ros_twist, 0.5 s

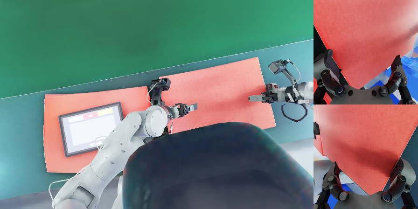R 289 -377 67, 28 61 -74, 21 -79 -57, 121. L 297 -85 63, 22 -56 -80, -15 -83 54, 121. Camera 188 27 958, 15 -3 -99, -19 -98 0

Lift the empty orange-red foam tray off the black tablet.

right_twist: {linear: {x: 0.000, y: -0.001, z: -0.035}, angular: {x: 0.00, y: 0.00, z: 0.00}}
right_gripper: {position: 0.121}
left_twist: {linear: {x: 0.000, y: 0.001, z: -0.037}, angular: {x: 0.00, y: -0.01, z: 0.00}}
left_gripper: {position: 0.121}
